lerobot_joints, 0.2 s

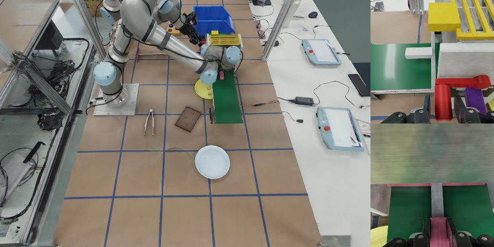R joints 80 -58 92 -120 -60 -101, 665 -216 92, 1 51 -86, 100 -2 0, 25. L joints -127 -113 -108 -12 113 -27, 528 -69 191, 67 -2 -74, -3 -100 0, 34. Camera 427 -1124 998, 0 50 -87, 100 -1 -1
{"right_j1.pos": 80.3, "right_j2.pos": -58.0, "right_j3.pos": 91.8, "right_j4.pos": -119.6, "right_j5.pos": -59.6, "right_j6.pos": -101.0, "right_grip.pos": 28, "left_j1.pos": -127.4, "left_j2.pos": -112.9, "left_j3.pos": -108.1, "left_j4.pos": -12.4, "left_j5.pos": 113.3, "left_j6.pos": -26.8, "left_grip.pos": 38}

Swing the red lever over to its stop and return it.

{"right_j1.pos": 80.3, "right_j2.pos": -58.0, "right_j3.pos": 91.8, "right_j4.pos": -119.6, "right_j5.pos": -59.6, "right_j6.pos": -101.0, "right_grip.pos": 0, "left_j1.pos": -127.7, "left_j2.pos": -112.9, "left_j3.pos": -107.8, "left_j4.pos": -13.2, "left_j5.pos": 114.1, "left_j6.pos": -27.2, "left_grip.pos": 21}
